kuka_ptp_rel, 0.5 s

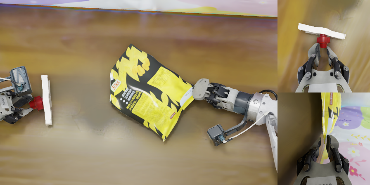R joints -64 -51 67 -75 -155 -10 -63, 511 -150 30, 32 90 -29, 10 28 96, 16. L joints -27 -42 76 -88 14 -35 13, 442 294 21, 22 -57 -79, -91 -42 5, 20. Camera 178 -16 1055, 30 2 -96, 6 -100 0

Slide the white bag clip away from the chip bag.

R: GRIP(12.6)
L: PTP_REL {A1 -1.04, A2 2.40, A3 1.43, A4 0.48, A5 2.97, A6 -1.46, A7 1.40}
L: GRIP(0.0)
